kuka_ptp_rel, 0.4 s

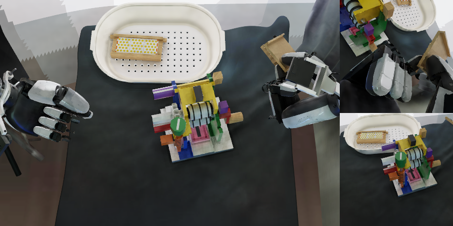R joints -6 -56 80 33 -72 101, 530 -159 174, 90 31 -30, 41 -43 81, 5, tips 17 89 77, 17 59 80, 20 76 14, 36 76 4, 53 77 -6. L joints 15 -50 86 -41 75 -12, 396 205 189, 44 -90 -1, -8 -2 -100, 19, tips 43 -93 60, 38 -47 63, 22 -65 6, 36 -66 -10, 51 -64 -22. Camera 148 15 843, 36 5 -93, 8 -100 -2

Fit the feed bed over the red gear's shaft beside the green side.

R: PTP_REL {A1 0.99, A2 10.25, A3 -16.10, A4 -9.69, A5 -3.17, A6 -19.52}
R: GRIP(0.0)
L: GRIP(18.1)
